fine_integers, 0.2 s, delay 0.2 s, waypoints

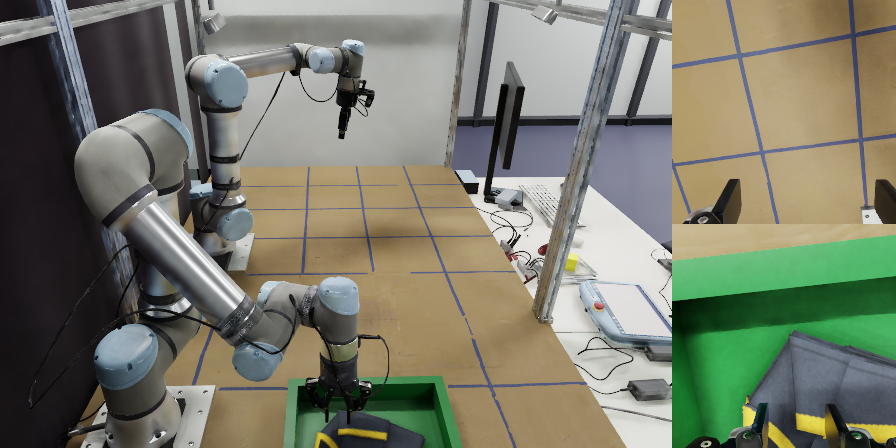R 414 -381 59, -1 -8 -100, 99 -10 0, 42. L 458 601 360, -10 5 -99, -15 -99 -4, 87. Camera 393 -1074 903, 2 88 -48, 100 -2 0
41413,-38078,5883,22940,20653,-965,4231,45789,60064,36004,-30820,2245,1580,8741

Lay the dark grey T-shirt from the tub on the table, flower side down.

41412,-38078,5584,22903,20666,-951,4222,45795,60058,36009,-30812,2245,1580,8743
